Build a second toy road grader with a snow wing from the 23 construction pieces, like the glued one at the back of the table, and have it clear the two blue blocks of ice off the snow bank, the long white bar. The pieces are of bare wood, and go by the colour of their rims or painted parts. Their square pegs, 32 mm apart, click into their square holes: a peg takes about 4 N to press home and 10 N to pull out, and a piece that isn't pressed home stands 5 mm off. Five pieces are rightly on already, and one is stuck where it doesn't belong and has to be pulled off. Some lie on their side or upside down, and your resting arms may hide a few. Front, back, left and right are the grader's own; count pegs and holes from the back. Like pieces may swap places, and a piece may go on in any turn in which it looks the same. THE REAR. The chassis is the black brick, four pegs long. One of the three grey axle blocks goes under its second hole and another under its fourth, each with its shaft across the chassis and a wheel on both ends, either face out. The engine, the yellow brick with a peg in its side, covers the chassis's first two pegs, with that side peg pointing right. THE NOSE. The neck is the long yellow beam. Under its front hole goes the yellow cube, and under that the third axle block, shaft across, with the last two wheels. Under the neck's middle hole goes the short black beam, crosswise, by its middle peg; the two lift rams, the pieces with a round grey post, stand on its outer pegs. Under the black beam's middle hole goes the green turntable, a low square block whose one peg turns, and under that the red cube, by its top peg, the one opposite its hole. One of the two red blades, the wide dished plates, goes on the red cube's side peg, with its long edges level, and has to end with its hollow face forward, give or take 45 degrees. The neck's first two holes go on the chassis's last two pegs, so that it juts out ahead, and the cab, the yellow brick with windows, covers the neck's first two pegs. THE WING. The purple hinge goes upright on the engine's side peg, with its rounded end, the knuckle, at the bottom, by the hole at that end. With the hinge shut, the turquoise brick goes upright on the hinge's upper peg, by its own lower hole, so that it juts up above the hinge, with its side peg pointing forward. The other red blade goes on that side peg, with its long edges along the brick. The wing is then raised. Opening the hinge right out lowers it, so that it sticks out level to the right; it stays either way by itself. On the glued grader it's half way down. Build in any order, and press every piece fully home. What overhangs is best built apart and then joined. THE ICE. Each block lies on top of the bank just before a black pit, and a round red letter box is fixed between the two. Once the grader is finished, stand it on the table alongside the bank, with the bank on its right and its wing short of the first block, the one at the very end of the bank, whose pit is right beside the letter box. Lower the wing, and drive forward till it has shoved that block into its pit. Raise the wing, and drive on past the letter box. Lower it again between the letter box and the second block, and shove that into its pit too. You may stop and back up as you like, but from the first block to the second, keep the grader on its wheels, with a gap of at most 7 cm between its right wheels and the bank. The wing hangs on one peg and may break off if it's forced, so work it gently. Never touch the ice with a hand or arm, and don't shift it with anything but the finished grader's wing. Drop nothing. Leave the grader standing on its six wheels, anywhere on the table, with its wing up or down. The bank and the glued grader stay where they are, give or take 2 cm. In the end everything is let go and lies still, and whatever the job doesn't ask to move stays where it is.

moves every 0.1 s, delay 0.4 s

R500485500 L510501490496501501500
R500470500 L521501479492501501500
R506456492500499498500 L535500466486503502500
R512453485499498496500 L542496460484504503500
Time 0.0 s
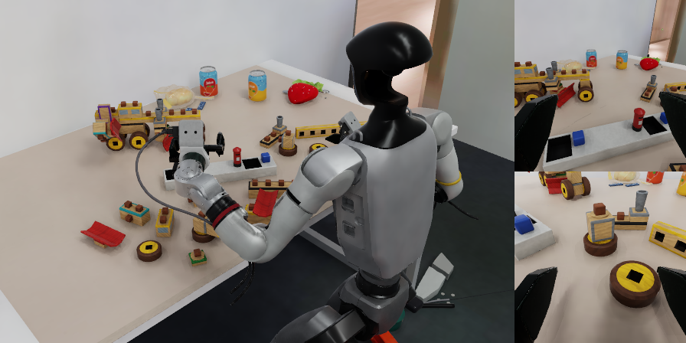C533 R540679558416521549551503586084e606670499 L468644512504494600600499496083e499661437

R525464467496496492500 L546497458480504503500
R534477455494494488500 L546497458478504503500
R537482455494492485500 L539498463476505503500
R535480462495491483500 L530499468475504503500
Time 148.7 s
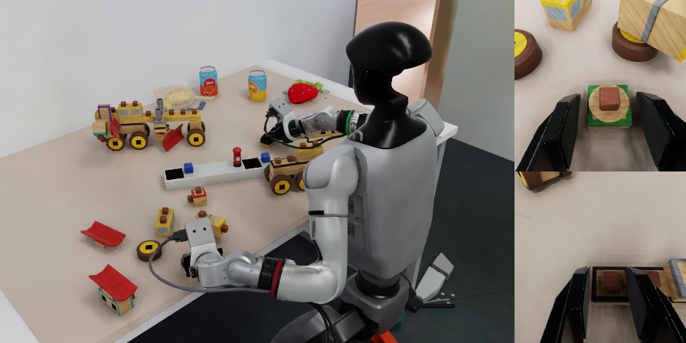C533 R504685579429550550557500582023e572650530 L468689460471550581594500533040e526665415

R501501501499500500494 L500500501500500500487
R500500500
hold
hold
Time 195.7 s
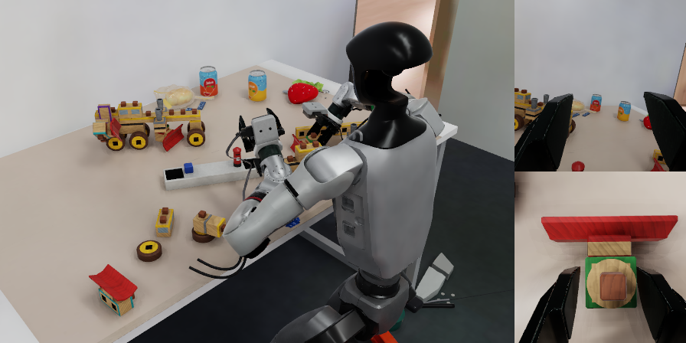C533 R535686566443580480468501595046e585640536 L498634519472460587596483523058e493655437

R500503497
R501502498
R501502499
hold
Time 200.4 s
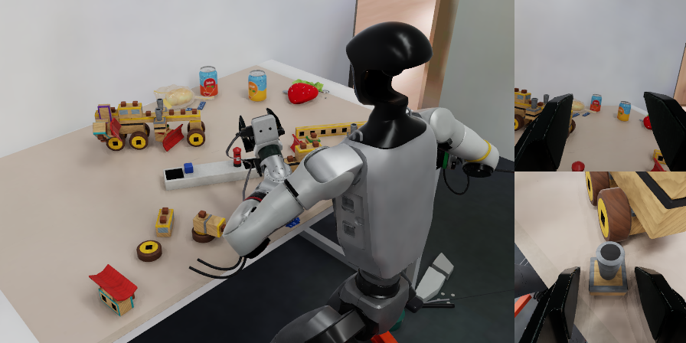C533 R542686520413549500501500600046e623654502 L498634519472460587596483523058e493655437

hold
hold
hold
hold
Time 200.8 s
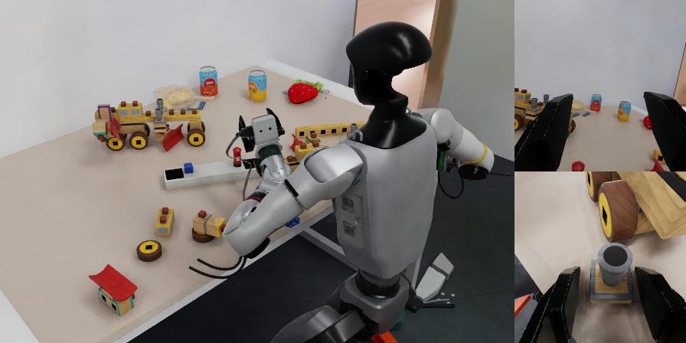C533 R540688520413550500501501600046e621656502 L498634519472461587596483523058e493655437

hold
hold
R500500500500501500472
R500500500500501500472
R500500500500500500483
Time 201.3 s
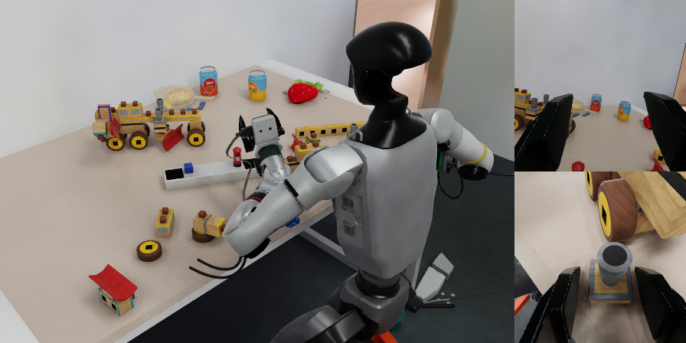C533 R540689520413550501501500600046e621656502 L498634519472460587596483523058e493655437

R500500499500500500488
R500500499500500500487
R500500499500500500487
hold
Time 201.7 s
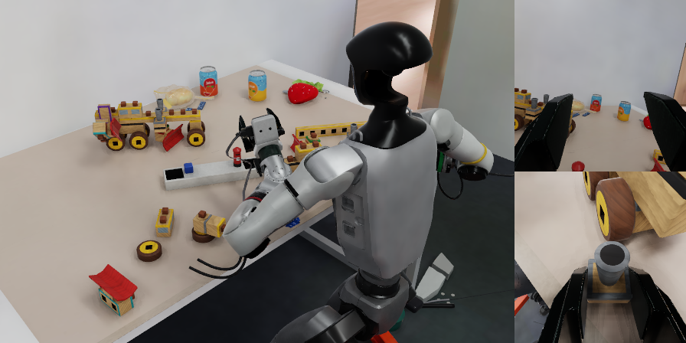C533 R540689520414550501502500600031e621657502 L498634519472460587596483523058e493655437

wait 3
R500488500
R500478500
R502472505500505501490
R504475509500509501490
R507480513500512501490
R507484515500514501490
R509487520500518501490
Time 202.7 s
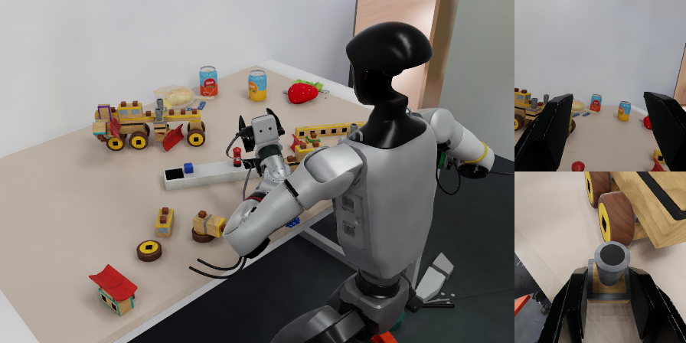C533 R540685520414550502502500600031e622656503 L498634519472461587596483523058e493655437

R511489523500521500490e503498496
R514492526500525500490e502499496
R516493527499527500490
R518494533499532501490
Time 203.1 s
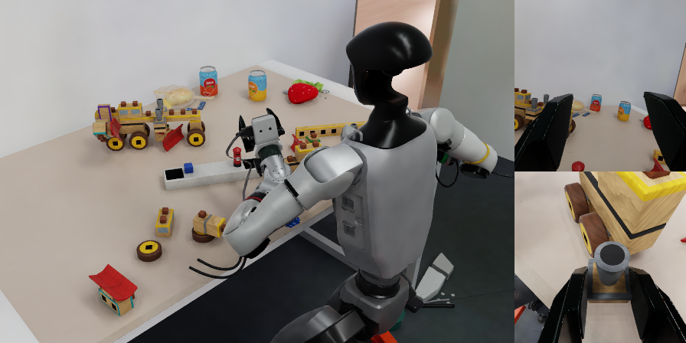C533 R542678524415550515517500599031e623655501 L498634519472461587596483523058e493655437

R520495536500535501490
R521495537501537501490
R523497537500538501490
R525499538500539500490e475518509
